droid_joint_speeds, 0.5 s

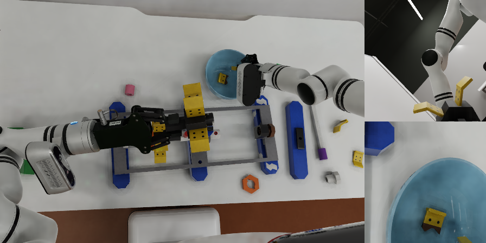R joints 81 104 -36 43 -30 2 -68, 507 -136 63, 48 13 -87, 87 8 49, 6. L joints -28 -100 -68 -13 26 -120 180, 271 118 357, 7 -96 28, -65 -26 -71, 22. Camera 153 197 892, 23 -17 -96, -5 -98 17

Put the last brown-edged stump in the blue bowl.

[0.02, 0.01, -0.03, 0.02, 0.02, -0.01, 0.03, 0.73, 0.00, 0.00, 0.00, 0.00, 0.00, 0.00, 0.00, 1.00]
